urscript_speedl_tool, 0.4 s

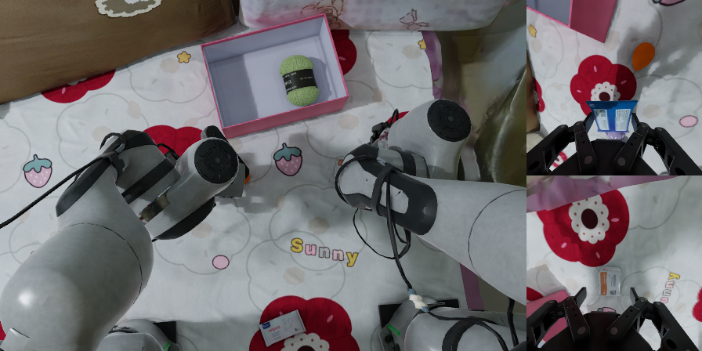R 223 1028 253, -13 99 3, -13 2 -99, 89. L -174 1037 215, -30 95 9, 60 26 -76, 79. Camera 1111, 0 97 22, 100 0 0

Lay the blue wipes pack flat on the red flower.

speedl(in_tool([0.000, 0.001, 0.001, 0.00, 0.00, 0.00]), a=5) # right
rq_move(0) # right
speedl(in_tool([-0.018, -0.029, 0.017, 0.06, -0.16, 0.71]), a=5) # left
rq_move(87) # left
